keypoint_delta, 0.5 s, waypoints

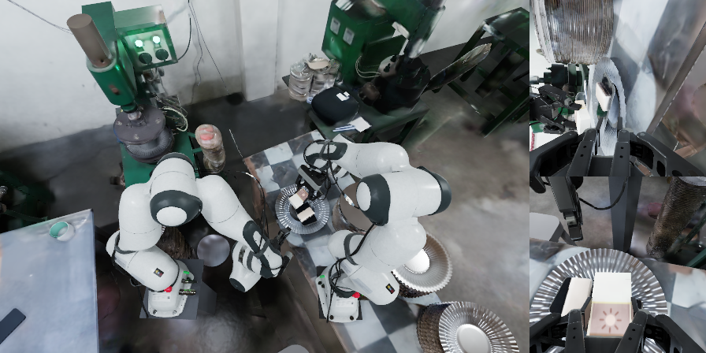R 174 1157 539, -45 83 -34, -61 -1 79, 55. L 108 1185 384, 57 44 69, -26 90 -36, 22. Camera 1245, 1 87 49, 100 -1 0

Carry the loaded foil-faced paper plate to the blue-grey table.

R510534515460494533515495472 L490523503494503505496495508
